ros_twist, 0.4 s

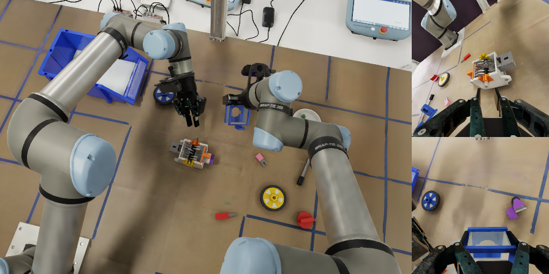R 666 -143 125, 22 32 -92, 27 -93 -26, 74. L 570 -7 102, -73 -35 -59, 4 84 -54, 28. Camera 256 -122 972, 30 7 -95, 22 -98 0

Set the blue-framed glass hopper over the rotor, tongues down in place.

right_twist: {linear: {x: -0.130, y: 0.119, z: 0.166}, angular: {x: 0.55, y: -0.42, z: 0.10}}
right_gripper: {position: 0.048}
left_twist: {linear: {x: 0.000, y: 0.000, z: 0.000}, angular: {x: 0.00, y: 0.00, z: 0.00}}
left_gripper: {position: 0.028}
